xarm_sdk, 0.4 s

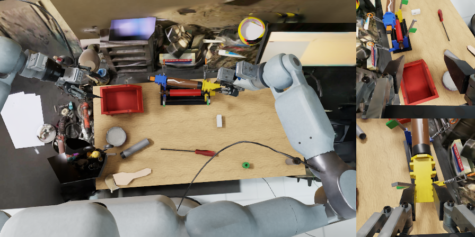R 425 -309 342, 11 52 -85, 98 -21 0, 23. L 423 66 431, -20 -73 -65, -96 27 -1, 55. Camera 145 -157 1460, 16 -1 -99, -7 -100 0
right.set_servo_cartesian([424.8, -308.7, 342.1, -179.7, -32.1, 77.5])
right.set_gripper_position(192)
left.set_servo_cartesian([422.7, 65.9, 430.6, -179.1, -49.3, -106.3])
left.set_gripper_position(464)

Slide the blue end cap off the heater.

right.set_servo_cartesian([370.9, -274.5, 364.2, -179.8, -31.7, 68.3])
right.set_gripper_position(0)
left.set_servo_cartesian([459.6, -35.4, 425.7, -179.3, -45.5, -111.9])
left.set_gripper_position(442)
